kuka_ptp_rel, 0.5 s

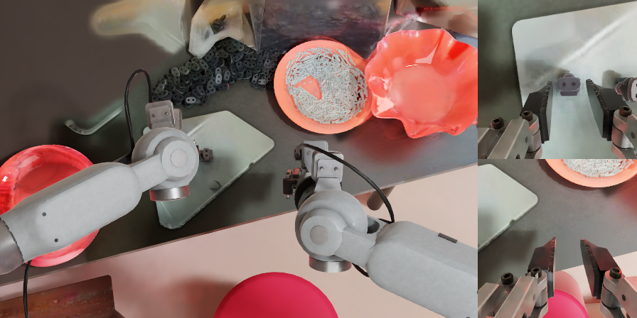R joints 14 35 -64 112 128 -17 64, 529 -189 127, 49 -2 -87, -4 -100 0, 26. L joints -15 -71 70 -75 -142 18 -62, 600 41 37, 31 2 -95, 8 -100 0, 30. Camera 147 -53 1376, 31 -2 -95, -5 -100 0

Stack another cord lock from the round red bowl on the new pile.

R: GRIP(26.2)
L: PTP_REL {A1 -1.66, A2 14.84, A3 -2.65, A4 -13.57, A5 2.45, A6 5.35, A7 0.01}
L: GRIP(29.3)
